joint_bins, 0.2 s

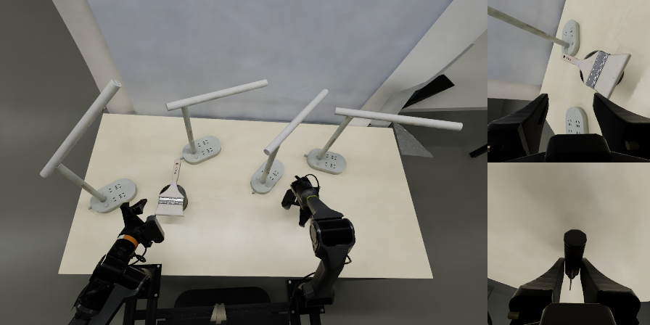R joints 6 113 -60 -26 59 -40, 292 -324 38, -16 -43 -89, 92 -40 2, 20. L joints -21 29 -26 17 38 46, 200 265 220, 83 -9 -55, -54 -36 -76, 60. Camera 0 9 1066, 43 -4 -90, 8 -99 8

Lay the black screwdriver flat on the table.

128 131 129 127 123 129 0 128 128 128 128 128 128 153
